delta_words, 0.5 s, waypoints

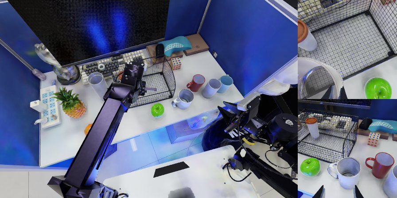R 289 497 225, -56 31 76, 81 0 59, 28. L -45 540 344, 10 77 63, 99 -1 -14, 7. Camera 773, 0 89 46, 100 0 0

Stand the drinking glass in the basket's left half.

R right 0 close 1 L right 15 down 71 away 96 tipnear 1 ccw 1 tipleft 1 close 7
